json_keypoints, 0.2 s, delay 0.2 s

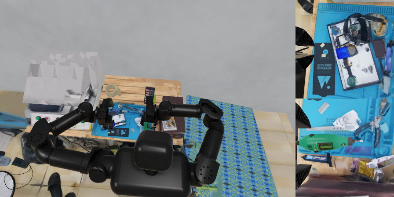R 335 26 121, 1 1 -100, 7 -100 -1, 66. L 293 304 106, -1 1 -100, 6 -100 -1, 16. Camera -111 25 1190, 52 2 -85, 8 -100 3
{"right": {"points": [333.3, 24.3, 241.2, 331.6, 68.5, 121.6, 337.4, -17.2, 120.7]}, "left": {"points": [293.7, 302.9, 225.5, 293.7, 285.8, 105.4, 291.6, 321.7, 105.7]}}

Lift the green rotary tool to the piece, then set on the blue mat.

{"right": {"points": [334.1, 24.3, 243.0, 332.4, 68.8, 123.5, 338.4, -17.3, 122.6]}, "left": {"points": [293.7, 303.0, 226.3, 294.0, 285.7, 106.2, 291.8, 322.1, 106.5]}}
